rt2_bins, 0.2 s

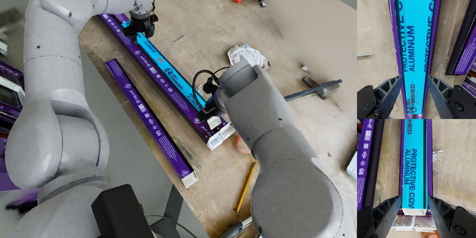R 374 267 77, -4 30 -95, 99 13 0, 46. L 320 687 82, -1 20 -98, -99 -13 -1, 46. Camera 103 -13 735, 23 42 -88, 87 -49 0

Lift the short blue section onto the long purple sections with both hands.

0 128 127 114 127 128 128 161 128 127 114 129 129 129 163
